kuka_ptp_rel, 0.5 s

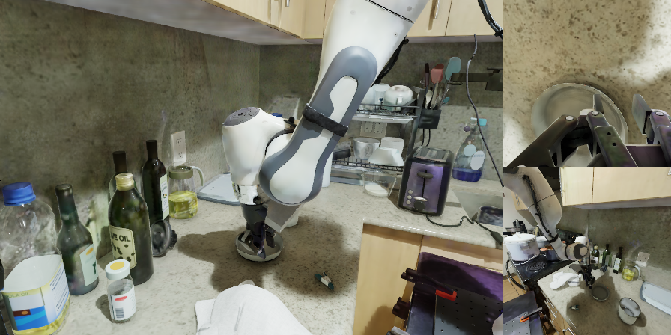R joints 35 25 -26 -131 -13 149 27, 511 21 60, -3 -29 -96, 12 95 -29, 35. Camera 214 579 471, 50 -81 -31, -85 -53 2

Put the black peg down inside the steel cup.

PTP_REL {A1 -3.95, A2 -9.05, A3 -0.41, A4 -14.07, A5 7.75, A6 7.83, A7 2.93}
GRIP(40.8)
